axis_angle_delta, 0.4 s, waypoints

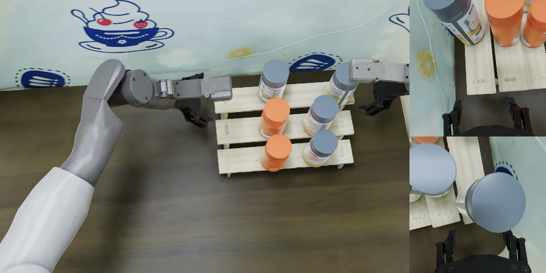R 573 -315 162, 31 37 -88, 95 -14 28, 72. L 575 14 151, 21 -57 -79, -97 0 -26, 72. Camera 134 50 1177, 33 -2 -94, -7 -100 0

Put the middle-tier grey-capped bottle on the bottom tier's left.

right position: -4.1 0.9 2.5; rotation: 0.46 -0.22 -0.86 24.9; gripper: 7.2
left position: -2.7 4.8 4.8; rotation: -0.36 0.40 0.85 10.3; gripper: 7.2
